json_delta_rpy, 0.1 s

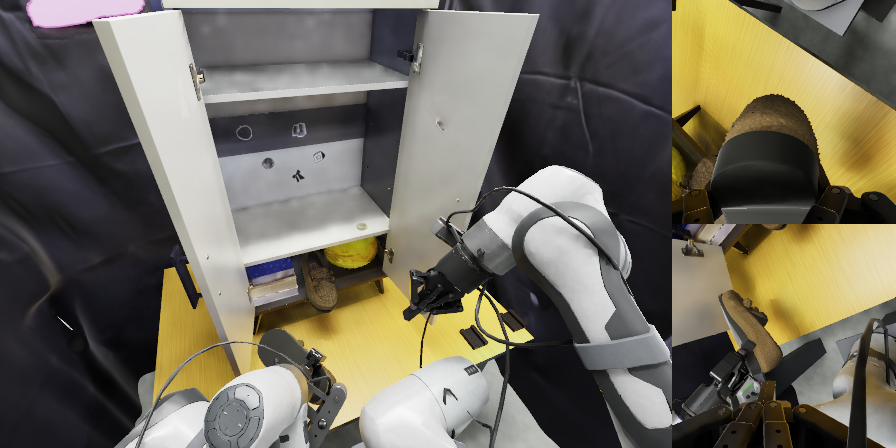R 124 -331 450, 15 55 -82, -41 -72 -56, 0. L 158 -128 268, 43 -34 -84, -43 74 -52, 70. Camera -163 -66 940, 75 -29 -60, -36 -93 0

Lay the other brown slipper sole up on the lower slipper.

{"right": {"position": {"x": 1.5, "y": -15.1, "z": -1.4}, "rotation": {"roll": 0.1, "pitch": -0.4, "yaw": -1.3}}, "left": {"grip": 0.34}}
